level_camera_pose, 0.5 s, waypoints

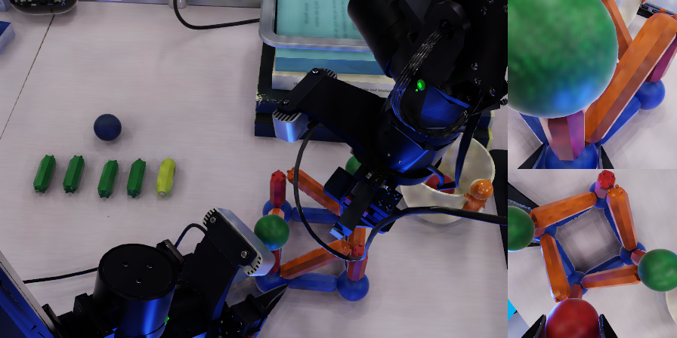R 95 469 347, -20 97 14, 57 0 82, 33. L 13 590 339, 73 37 57, 62 -1 -78, 34. Camera 609, 0 77 64, 100 0 0
R524617337480597514557500582033 L503647335573537557562499422034

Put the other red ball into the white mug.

R538618349488598515584501555000 L502647336571537560565500424000
